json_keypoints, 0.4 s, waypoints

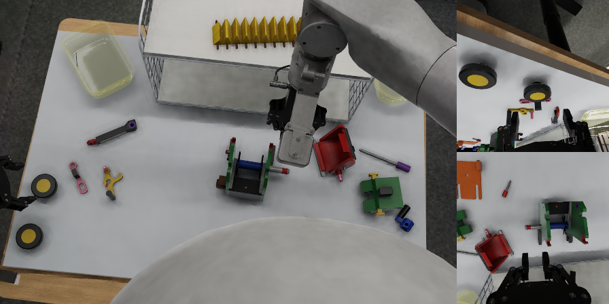R 419 -35 186, -25 4 -97, 6 100 2, 19. L 312 432 77, 26 -43 -87, 86 52 0, 61. Camera 96 34 1021, 32 4 -95, 11 -99 0
{"right": {"points": [449.5, -39.0, 301.7, 418.2, -54.0, 185.2, 420.4, -15.1, 186.1]}, "left": {"points": [280.3, 482.9, 181.4, 346.5, 452.7, 77.7, 276.9, 410.7, 77.3]}}

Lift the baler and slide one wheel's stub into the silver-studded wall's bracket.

{"right": {"points": [450.3, -17.3, 267.1, 419.2, -32.9, 150.7, 421.0, 5.5, 151.4]}, "left": {"points": [279.0, 483.4, 180.8, 344.8, 453.7, 76.6, 274.9, 411.4, 76.5]}}
